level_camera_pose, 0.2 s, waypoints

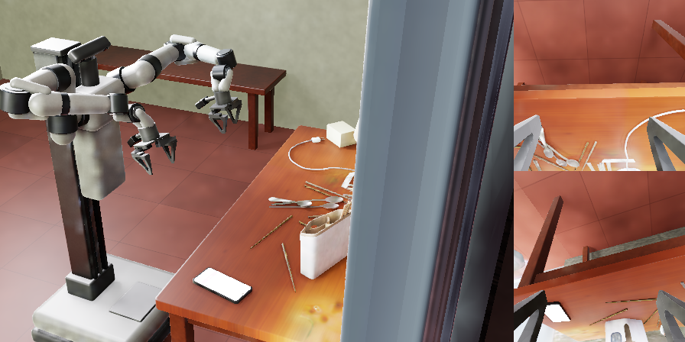R -302 963 1770, 29 94 -19, 65 -5 75, 90. L -100 969 2080, 19 98 -8, 42 -1 91, 89. Base. Camera 1133, 0 49 87, 100 0 0
R424741693529594481565495575090 L475742770519598492542499591089 B500500500

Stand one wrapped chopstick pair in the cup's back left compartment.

R426735694534592482551498586089
